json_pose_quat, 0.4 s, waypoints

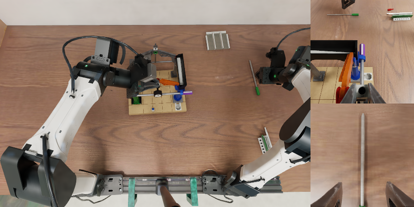R 447 -442 66, 51 2 -86, 4 -100 0, 44. L 324 28 231, 7 -87 -49, -100 -8 0, 12. Camera 62 32 784, 33 -1 -94, 0 -100 0
{"right": {"position": [0.447, -0.442, 0.066], "rotation": [0.005, -0.965, -0.017, -0.262], "gripper": 0.044}, "left": {"position": [0.324, 0.028, 0.231], "rotation": [0.342, 0.636, -0.585, 0.370], "gripper": 0.012}}

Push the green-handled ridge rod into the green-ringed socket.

{"right": {"position": [0.470, -0.440, 0.020], "rotation": [0.005, -0.966, -0.014, -0.260]}, "left": {"gripper": 0.000}}
